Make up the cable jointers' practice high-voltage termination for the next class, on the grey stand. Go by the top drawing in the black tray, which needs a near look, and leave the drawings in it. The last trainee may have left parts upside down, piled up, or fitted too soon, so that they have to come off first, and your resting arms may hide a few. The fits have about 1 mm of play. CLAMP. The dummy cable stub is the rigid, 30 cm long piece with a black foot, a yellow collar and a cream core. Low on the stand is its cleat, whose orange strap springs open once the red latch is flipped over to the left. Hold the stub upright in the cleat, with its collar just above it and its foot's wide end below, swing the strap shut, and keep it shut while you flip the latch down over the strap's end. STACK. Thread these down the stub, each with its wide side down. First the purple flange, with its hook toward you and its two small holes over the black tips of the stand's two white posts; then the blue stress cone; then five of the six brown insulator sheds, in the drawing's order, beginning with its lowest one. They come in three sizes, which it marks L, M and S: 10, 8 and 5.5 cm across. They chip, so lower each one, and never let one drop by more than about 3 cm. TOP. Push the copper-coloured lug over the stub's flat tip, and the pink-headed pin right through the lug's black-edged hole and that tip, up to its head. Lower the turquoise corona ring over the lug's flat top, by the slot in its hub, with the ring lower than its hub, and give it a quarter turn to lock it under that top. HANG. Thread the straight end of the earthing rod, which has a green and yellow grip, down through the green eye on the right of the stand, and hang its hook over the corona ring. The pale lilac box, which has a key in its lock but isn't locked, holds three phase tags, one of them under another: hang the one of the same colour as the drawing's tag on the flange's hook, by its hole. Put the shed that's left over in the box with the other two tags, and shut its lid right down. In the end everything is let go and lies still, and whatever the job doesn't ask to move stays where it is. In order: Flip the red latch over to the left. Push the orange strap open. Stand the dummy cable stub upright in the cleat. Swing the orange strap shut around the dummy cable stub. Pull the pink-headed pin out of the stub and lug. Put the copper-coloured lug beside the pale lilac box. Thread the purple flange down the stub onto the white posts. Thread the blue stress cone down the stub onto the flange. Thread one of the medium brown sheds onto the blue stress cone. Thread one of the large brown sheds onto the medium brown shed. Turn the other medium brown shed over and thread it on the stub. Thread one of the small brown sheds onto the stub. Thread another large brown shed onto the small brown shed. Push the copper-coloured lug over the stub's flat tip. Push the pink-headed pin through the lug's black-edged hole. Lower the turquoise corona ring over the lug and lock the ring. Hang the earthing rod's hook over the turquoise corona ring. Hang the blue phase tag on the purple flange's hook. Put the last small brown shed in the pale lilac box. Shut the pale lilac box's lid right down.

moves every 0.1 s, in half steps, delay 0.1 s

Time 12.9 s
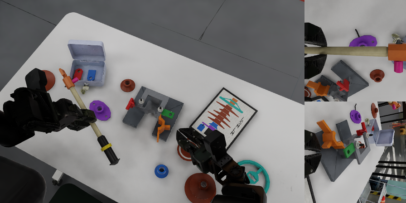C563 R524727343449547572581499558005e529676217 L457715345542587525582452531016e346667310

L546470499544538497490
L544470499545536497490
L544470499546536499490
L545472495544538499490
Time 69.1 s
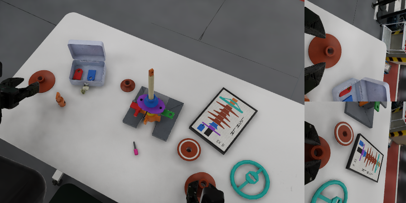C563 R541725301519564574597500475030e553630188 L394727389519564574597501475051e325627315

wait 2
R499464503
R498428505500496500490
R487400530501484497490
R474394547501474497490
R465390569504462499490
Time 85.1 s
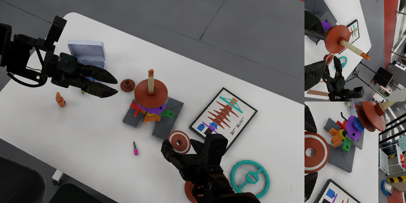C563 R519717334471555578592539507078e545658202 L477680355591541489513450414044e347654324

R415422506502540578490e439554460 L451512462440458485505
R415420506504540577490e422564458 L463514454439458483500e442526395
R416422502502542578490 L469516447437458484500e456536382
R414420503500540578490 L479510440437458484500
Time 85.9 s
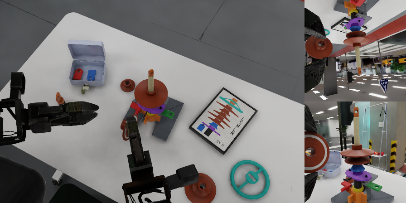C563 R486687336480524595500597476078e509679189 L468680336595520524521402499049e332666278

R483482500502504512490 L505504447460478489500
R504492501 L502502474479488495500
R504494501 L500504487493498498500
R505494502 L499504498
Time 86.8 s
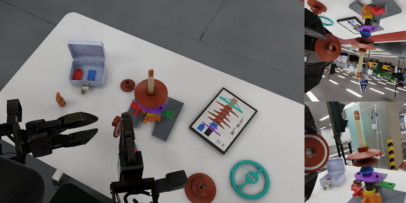C563 R482684336482521596489597477078e500682188 L469680328592519533512403523049e336669261

hold
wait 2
L522508507500500500496
L544516516
L549510519501500496495
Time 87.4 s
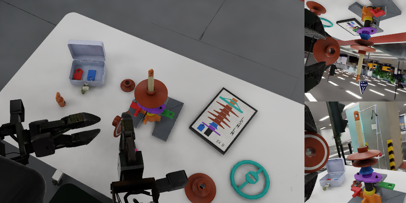C563 R482684336482521596489597477078e500682188 L471682329592521533513404523047e338671262

L544506516
L537504515
L534500513
L520498508
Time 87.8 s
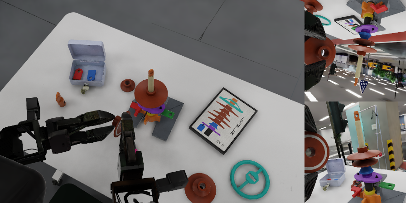C563 R482684336482521596488597477078e500682188 L479684332592519533512403523043e345677266

L508496504
L503498501500500500473
L503496501500500500473
L501496502499500498480
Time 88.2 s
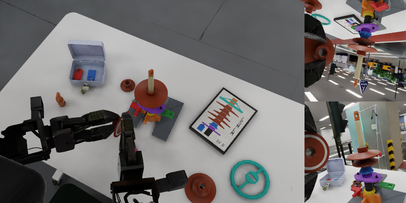C563 R482684336482521596489597477078e500682188 L481684333593519533512403523033e347679267

R497496499 L500500500500500500488
R497496499 L500500500500500500488
R497498499 L500500500500500500488
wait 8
R498498501500500500516
R498498501500500500516
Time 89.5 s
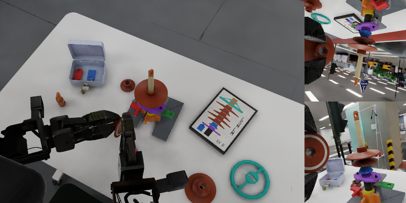C563 R482684336482521596489597477078e500682188 L481684333593519533512403523030e347679267

R498500501500500500513
R503506501497500499507
R503508501
R503506501
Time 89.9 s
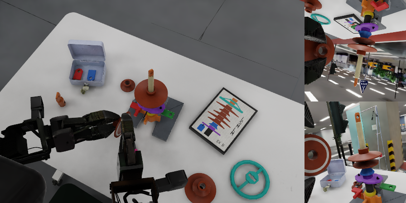C563 R482683336482520596489597477093e500682188 L481684333593519533512403523030e347679267

R502506499
R502504499
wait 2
R510498469
R519492438499500496500
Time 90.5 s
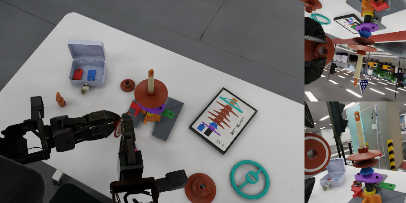C563 R482683335482521596489597477093e502680186 L481684333593519533512403523030e347679268

R537506424495494479500 L502486512521516505490
R549520423490490465500 L505474526541530513490
R565534437488488453491 L499468547550532516490
R565540450488486449491 L501466544552532516490
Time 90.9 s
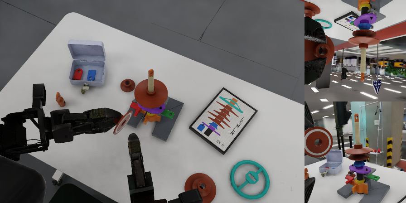C563 R490686321481529594507596472092e511669174 L482681335596519522519402503030e345677280

R568544459486486448488 L501468544552532516490
R566546460486486448491 L503468544550532516490
R568546459486486448490 L503466544551532514490
R566548458486484448493 L504464543551532514490
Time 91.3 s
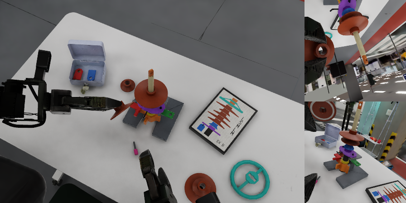C563 R504696312486544589545582466080e525656170 L482675341597525505525411462030e344668304

R566548458486484448491 L504466543550532516490
R565548456484486448494e524454490 L504462543550532514490
R565548456484486448491e516462492 L504462543550532514490
R566546458487486450493 L504462541550532514490
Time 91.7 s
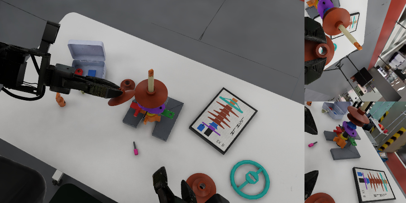C563 R518705303497557582577554466071e532645168 L482670348593537492520434427030e350658322

R566548458487486450490 L506460540550532514490
R563550457485484450493 L508460540549532513490
R563548457485484450491 L509458537549534513490
R563548457485486450494 L506460534550534514490
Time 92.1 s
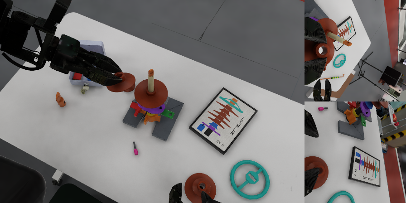C563 R532715295511563577594518472061e535639167 L483664356585551486504466406030e359647335

R535530473490492472500 L507462533550534514490
R502514489496498495500 L506466530550534514490
R497504497 L503480516529518509490
L501492504508504504490
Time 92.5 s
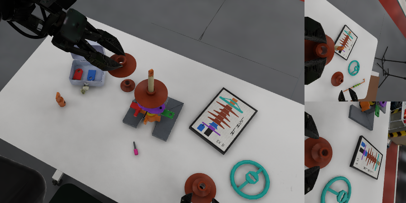C563 R538720291519564575597500476057e536637167 L484657362576563486483498401030e364635343

hold
hold
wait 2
L533500497
L565500492
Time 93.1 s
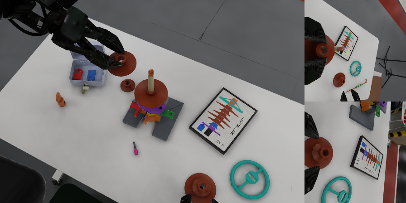C563 R538720291519564574597500476057e536637167 L485657362576564487483500401030e366634344

L582498486
L581496489497500499490
L556506491
L534516494
